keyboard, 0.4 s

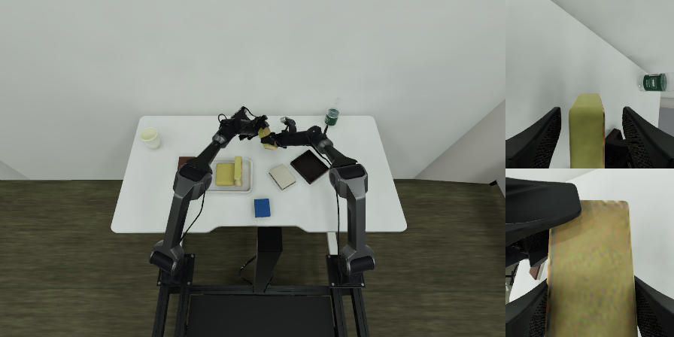R 73 929 669, -78 56 28, 63 72 31, 66. L 42 905 721, 53 68 51, 69 -69 19, 59. Camera 1033, 1 87 50, 100 -1 0

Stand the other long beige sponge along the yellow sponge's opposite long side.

R> x40 L> f1
